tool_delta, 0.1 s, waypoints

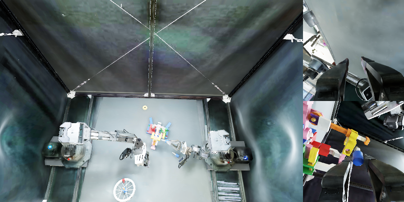R 133 1136 257, -96 -2 26, -10 -90 -42, 17. L 10 1162 124, 35 77 -53, 10 53 84, 22. Camera 1269, 2 90 43, 100 -3 0

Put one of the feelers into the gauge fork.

R493489496501498497483 L500500500500501501501
